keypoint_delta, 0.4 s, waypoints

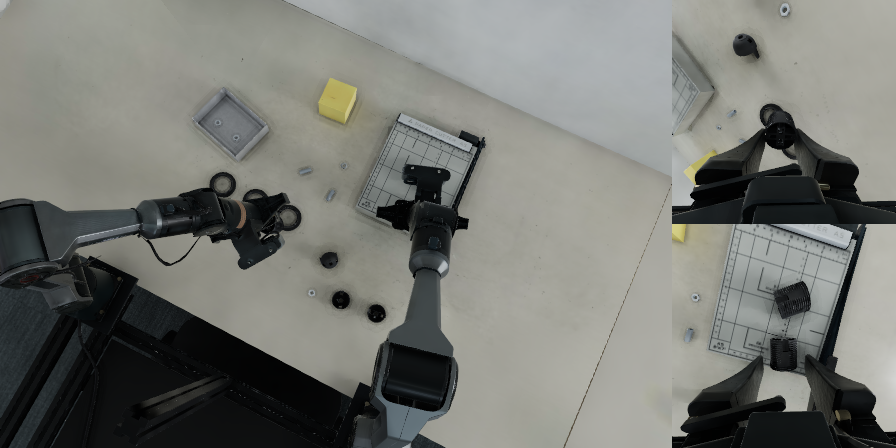R 159 1024 216, 5 97 24, 99 -1 -15, 51. L -136 1030 206, 32 94 13, -85 34 -39, 35. Camera 1101, 0 98 19, 100 0 0

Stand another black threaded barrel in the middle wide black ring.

R499517501493500497502501497 L500500500510496505490504495
